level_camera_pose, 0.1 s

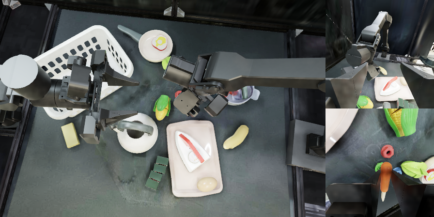R 101 651 243, -7 96 27, -74 -23 64, 16. L -54 441 144, 100 8 -3, -2 -11 -99, 62. Camera 712, 2 96 27, 100 -2 0
R525663311493596527426477564016 L486610286600508497498489401062

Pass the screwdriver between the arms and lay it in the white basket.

R525663311493596527426477564000 L488605281600500491491498400062
